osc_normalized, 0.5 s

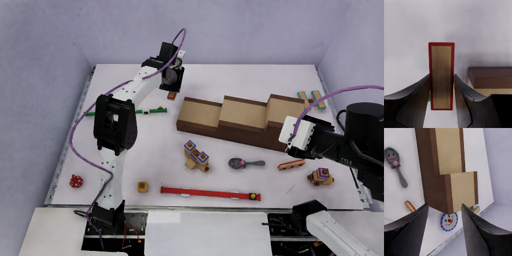R 185 -226 305, 64 51 -57, 75 -28 60, 45. L 525 129 85, 56 -14 -81, -25 -97 -1, 31. Camera -110 32 836, 51 2 -86, 1 -100 -2

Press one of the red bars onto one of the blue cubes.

[0.000, 0.000, 0.000, 0.000, 0.000, 0.000, -0.12, -0.388, -0.156, 0.144, -0.021, 0.029, -0.167, 1.00]
